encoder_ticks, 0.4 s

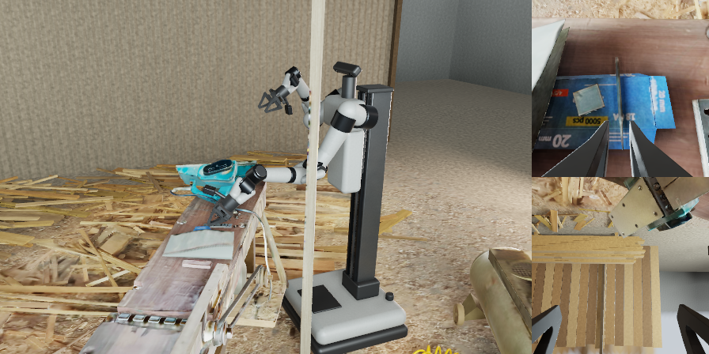R joints 40 70 119 -142 15 -69 -81, 282 -252 372, 80 0 -60, -1 100 -2, 89. L joints -13 -17 18 -90 -58 42 -56, 654 217 62, 68 -20 -71, -35 -93 -8, 16. Camera 982 1775 818, -31 -89 -34, -94 33 0
2506,2847,3401,432,2220,1258,1131,89,1896,1849,2257,1026,1393,2524,1415,16

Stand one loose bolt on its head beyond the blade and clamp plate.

2506,2847,3401,432,2220,1258,1131,89,1922,1872,2216,988,1286,2336,1350,17
